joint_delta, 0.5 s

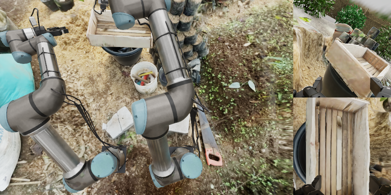R joints 108 -51 38 -100 -96 109, 770 137 467, 40 2 -92, 92 -5 40, 88. L joints 119 -39 52 -106 -163 234, 775 506 358, 47 -83 -29, -65 -55 52, 88. Camera 117 2 1096, 29 1 -96, 1 -100 0

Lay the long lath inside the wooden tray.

R500501500501500500500
